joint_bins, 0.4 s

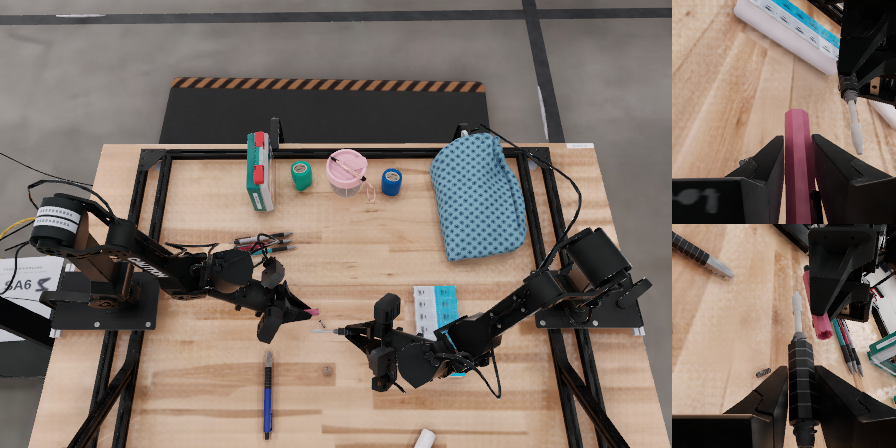R joints 27 112 47 34 44 -23, -86 -14 90, 36 86 -38, 74 -1 67, 13. L joints -3 97 21 51 9 -34, -44 78 81, -19 -89 -42, -82 -9 56, 13. Camera -305 5 1044, 43 1 -90, 0 -100 -1

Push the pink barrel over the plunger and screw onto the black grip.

128 128 128 128 128 128 0 119 115 116 132 142 115 0
